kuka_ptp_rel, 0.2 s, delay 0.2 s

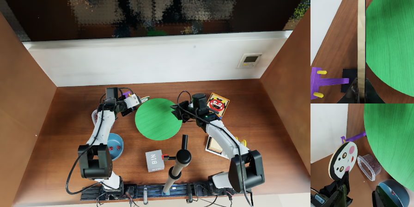R joints 15 82 59 -15 -31 87, 374 -56 234, 52 68 -51, -54 -20 -82, 25. L joints -1 93 75 -33 26 64, 429 168 211, 56 -45 -70, -82 -41 -40, 5. Camera -106 41 1012, 55 0 -83, -3 -100 -2

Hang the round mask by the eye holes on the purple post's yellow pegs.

R: PTP_REL {A1 -0.76, A2 -3.05, A3 -5.71, A4 7.64, A5 2.12, A6 -1.33}
R: GRIP(25.4)
L: PTP_REL {A1 4.89, A2 11.34, A3 6.86, A4 -2.49, A5 10.35, A6 3.87}
L: GRIP(0.0)
